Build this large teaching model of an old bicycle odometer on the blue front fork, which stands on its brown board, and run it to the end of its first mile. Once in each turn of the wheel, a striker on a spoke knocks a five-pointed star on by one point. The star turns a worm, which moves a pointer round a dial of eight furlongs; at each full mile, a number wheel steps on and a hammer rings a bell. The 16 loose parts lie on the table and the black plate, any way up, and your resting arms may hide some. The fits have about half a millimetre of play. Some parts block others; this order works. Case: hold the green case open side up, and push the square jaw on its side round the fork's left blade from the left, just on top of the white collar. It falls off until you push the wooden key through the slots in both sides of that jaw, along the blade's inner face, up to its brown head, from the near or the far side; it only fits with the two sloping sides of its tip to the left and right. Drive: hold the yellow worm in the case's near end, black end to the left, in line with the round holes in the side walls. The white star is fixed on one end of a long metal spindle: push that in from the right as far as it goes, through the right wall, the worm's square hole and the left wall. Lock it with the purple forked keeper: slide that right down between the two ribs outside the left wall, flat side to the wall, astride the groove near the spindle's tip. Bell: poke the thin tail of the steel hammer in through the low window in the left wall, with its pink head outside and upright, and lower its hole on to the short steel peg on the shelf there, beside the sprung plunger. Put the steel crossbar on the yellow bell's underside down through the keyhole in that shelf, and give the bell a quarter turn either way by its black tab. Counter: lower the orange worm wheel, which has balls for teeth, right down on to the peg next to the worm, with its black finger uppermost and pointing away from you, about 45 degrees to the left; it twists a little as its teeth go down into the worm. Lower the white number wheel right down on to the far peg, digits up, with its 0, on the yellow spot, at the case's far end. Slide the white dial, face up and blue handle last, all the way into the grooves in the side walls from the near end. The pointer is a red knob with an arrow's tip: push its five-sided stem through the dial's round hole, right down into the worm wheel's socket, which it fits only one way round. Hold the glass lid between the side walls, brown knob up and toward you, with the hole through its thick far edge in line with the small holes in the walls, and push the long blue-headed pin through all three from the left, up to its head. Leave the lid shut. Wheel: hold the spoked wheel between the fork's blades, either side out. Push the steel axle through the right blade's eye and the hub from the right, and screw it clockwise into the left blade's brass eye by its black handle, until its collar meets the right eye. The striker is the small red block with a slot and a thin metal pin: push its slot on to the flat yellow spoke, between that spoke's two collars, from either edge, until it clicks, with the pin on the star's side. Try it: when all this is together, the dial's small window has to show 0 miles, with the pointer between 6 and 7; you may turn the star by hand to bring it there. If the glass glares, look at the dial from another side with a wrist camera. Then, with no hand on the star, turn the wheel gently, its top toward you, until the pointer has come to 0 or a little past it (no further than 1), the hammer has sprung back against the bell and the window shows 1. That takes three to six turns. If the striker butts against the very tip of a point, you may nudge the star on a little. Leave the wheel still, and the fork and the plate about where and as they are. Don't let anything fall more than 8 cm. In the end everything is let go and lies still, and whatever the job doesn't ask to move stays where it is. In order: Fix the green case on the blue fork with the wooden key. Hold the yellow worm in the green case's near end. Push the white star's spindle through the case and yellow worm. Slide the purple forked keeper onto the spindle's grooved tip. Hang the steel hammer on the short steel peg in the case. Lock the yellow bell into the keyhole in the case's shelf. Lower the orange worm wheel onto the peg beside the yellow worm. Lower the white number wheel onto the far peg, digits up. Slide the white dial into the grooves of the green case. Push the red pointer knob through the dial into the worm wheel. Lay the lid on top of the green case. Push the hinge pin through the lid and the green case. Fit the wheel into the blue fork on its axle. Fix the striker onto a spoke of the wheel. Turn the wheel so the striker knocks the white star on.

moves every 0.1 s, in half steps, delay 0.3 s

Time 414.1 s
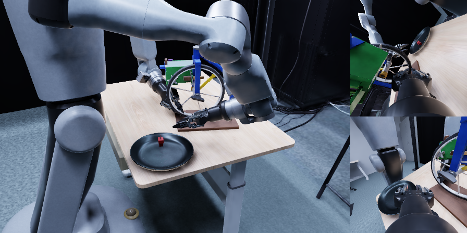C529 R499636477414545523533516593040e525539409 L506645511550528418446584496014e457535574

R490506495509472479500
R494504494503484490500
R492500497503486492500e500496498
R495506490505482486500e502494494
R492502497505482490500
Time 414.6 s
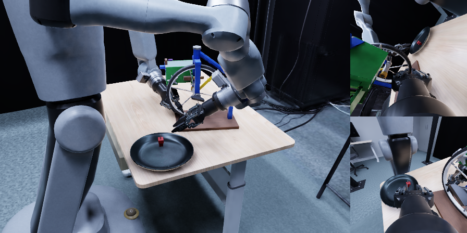C529 R497638475419559505509505599040e526534412 L506645511550528418446584496014e457535574

R494500496505482490500
R494504496505482486500
R492502497505480486500
R494500498504488494500
hold
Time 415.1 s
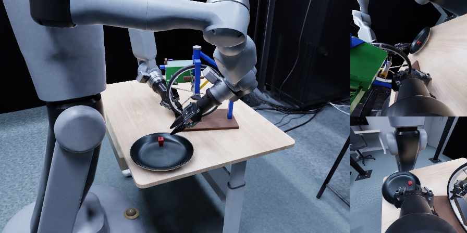C529 R495640473426567494493500600040e527532412 L506645511550528418446584496014e457535574

hold
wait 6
R490514497
R480524495
R475526492
R480520493498502500500
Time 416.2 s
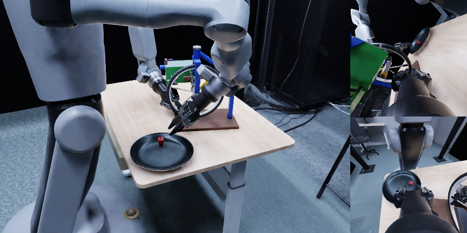C529 R494640473430571491486498599040e527530413 L506645511550528418446584496014e457535574

R486512495
R488510495e497518490
R488510497e497520490
R486508499
R488508499
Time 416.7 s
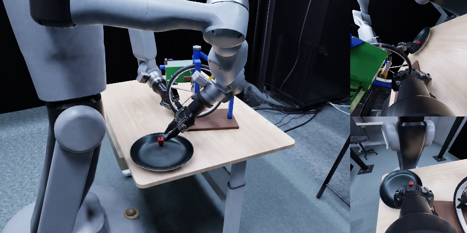C529 R491645472430571492487499599040e527533412 L506645511550528418446584496014e457535574

R490508499
R490508499
R490508499
R492504499
R494502498
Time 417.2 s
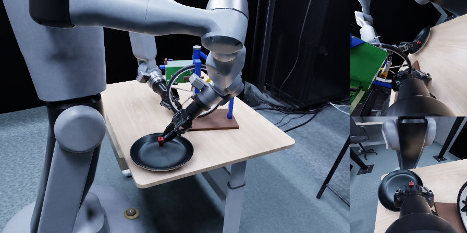C529 R488647472430571492487499599040e526536411 L506645511550528418446584496014e457535574

R498500500500498500470
R498500500500498500470
R498500498500498500480
R498500498500498500489
R498500498500500500489
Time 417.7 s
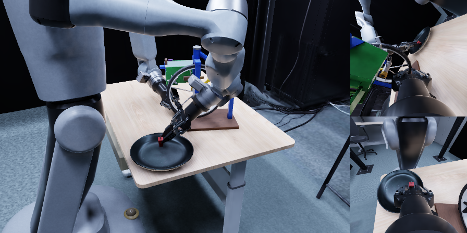C529 R488648472430571492487499599026e526536411 L506645511550528418446584496014e457535574

R498500498500500500489
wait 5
R502468500
R504434500500500498490
R526432502497510484490
R538446499494518474490
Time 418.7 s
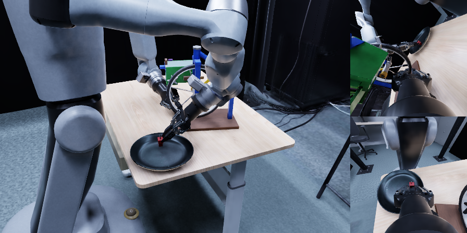C529 R487647471430570491487499599022e526535410 L506645511550528418446584496014e457535574

R544464495494518472490
R544476495494518470490
R544482495492520470490
R544482495492520470490
R546488495492520470490e494476470
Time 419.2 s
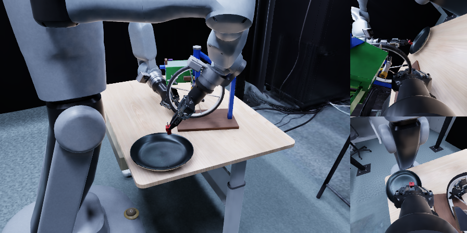C529 R496635471443582496501505600022e526522401 L506645511550528418446584496014e457535574

R544492493494520470490e494484474
R542498495494522470490
R544502497492520470490
R544512495492520470490
R546516495492520470490
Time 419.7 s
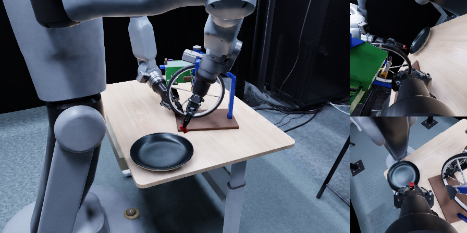C529 R509633470468595499524509597022e525514395 L506645511550528418446584496014e457535574

R544524493492520472490
R544528495492520470490e505516516
R538530494492518474490e505520520
R526526498495514480490
R526520496495512482490
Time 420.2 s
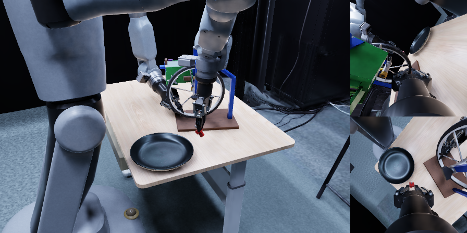C529 R523637468496600496545506589022e525512397 L506645511550528418446584496014e457535574

R514512497497506490490
R512512497497506492490
R516512497497508490490
R514512497497506492490
R512510497498504494490
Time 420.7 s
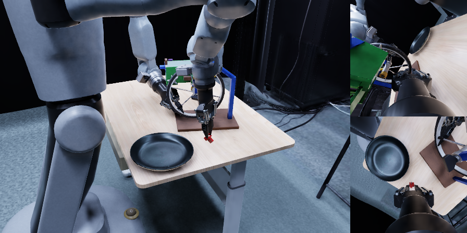C529 R529642467511599491556501583022e526515401 L506645511550528418446584496014e457535574

R510508499498504494490e501494522
R510508499498504494490e502486528
R514504499497504492490
R516504497497506492490
R516500495498502494490
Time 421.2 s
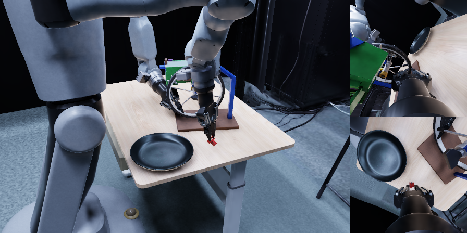C529 R532644467517598489560499580022e527516405 L506645511550528418446584496014e457535574

R512498495
R506500498
R504500500
hold
hold
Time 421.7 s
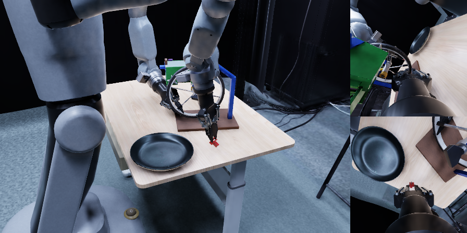C529 R533645467520597488562497579022e527509413 L506645511550528418446584496014e457535574

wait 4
R502504500
R500508500
R498512500
R498510500e498486528
R498508500e496482534
R504506500
R502510498498498500490
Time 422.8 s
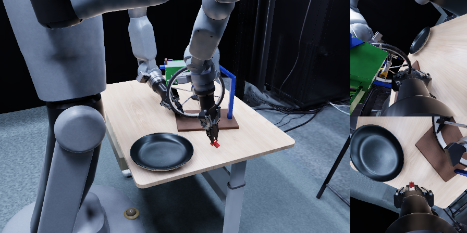C529 R534647467520597488562497578022e527509414 L506645511550528418446584496014e457535574

R498508500
R496510500e498492524
R496512498e496492528
R502506498
R502506500
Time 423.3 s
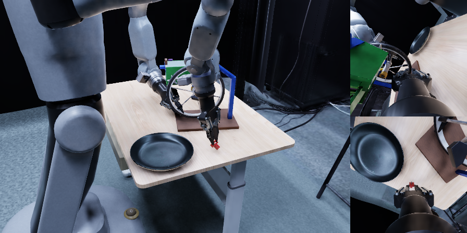C529 R534649467520597488561497579022e526507418 L506645511550528418446584496014e457535574

R500508502
R498510500e497496522
R496510498e496494526
R500500500500500500490
hold
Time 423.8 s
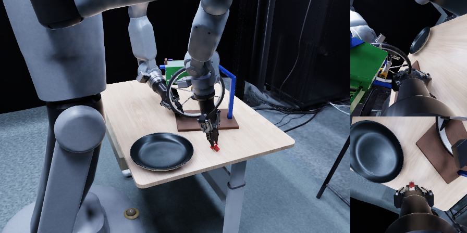C529 R535650467521597487561497579022e526506422 L506645511550528418446584496014e457535574

hold
hold
R500502500500500500516
R500502500500500500516
R498500500500500500512
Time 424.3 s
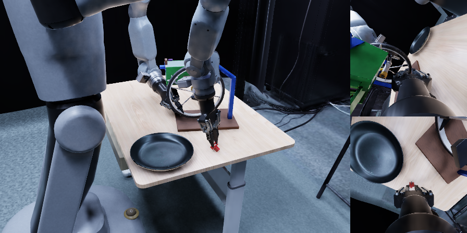C529 R535650467521597487562497579022e525505424 L506645511550528418446584496014e457535574

R498500500
hold
hold
hold
hold
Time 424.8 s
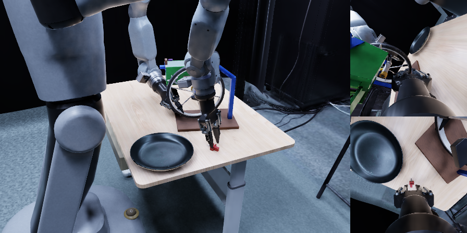C529 R535651467521597488562497579036e525504423 L506645511550528418446584496014e457535574

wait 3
R492472503
R486442507
R497448508509498511490
R504472500518498523490
R519492487520502525493
R521502489520502525500e500500438
R523504488520502525500e500512444
R523504486520502525500
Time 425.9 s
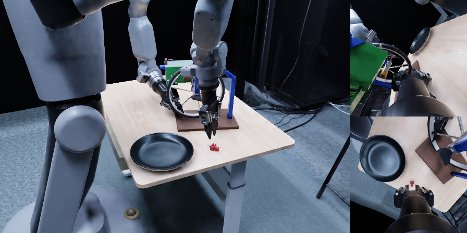C529 R532642468508600496561498579028e524498415 L506645511550528418446584496014e457535574

R525508486520502527500
R523510486520502527500
R525508488520502525500
R523508488520502525500
R523508488520502525500
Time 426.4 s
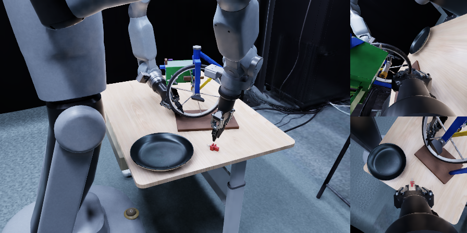C529 R535643466482597515561499579027e524503401 L506645511550528418446584496014e457535574

R523510486520502525500
R523510488518502523500e501570486
R523510488513502519500e499568488
R520508495513502515500
R518508495511502515500
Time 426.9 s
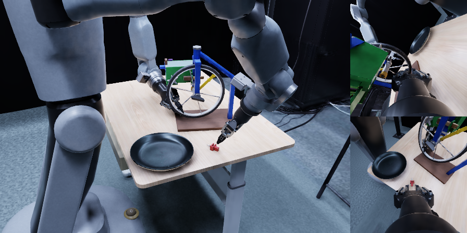C529 R538644463459585532561499580027e525515395 L506645511550528418446584496014e457535574

R516508493511502515500
R518508493511502513500e492568503
R513508491507502510500e492556497
R510504499504502504500
R506502500
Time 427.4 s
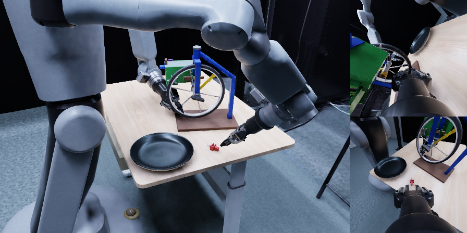C529 R540645462446573541561500579027e525529395 L506645511550528418446584496014e457535574

R504500504
hold
hold
hold
hold
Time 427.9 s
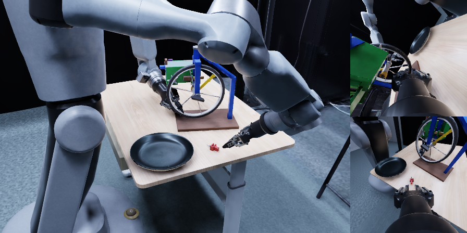C529 R542646461444571543561500579027e524535395 L506645511550528418446584496014e457535574

R491512509
R481522515502502500500
R477526516
R480522507
R488512505e493520490
R490510505e491522487
R491508509
